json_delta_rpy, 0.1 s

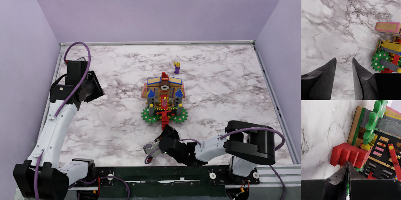R 210 -28 33, 75 42 -51, 42 29 86, 0. L 296 252 203, 65 -8 -75, 25 -91 32, 25. Camera -166 52 944, 50 -1 -87, -1 -100 0

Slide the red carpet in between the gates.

{"right": {"position": {"x": 0.6, "y": -0.1, "z": 0.0}}}
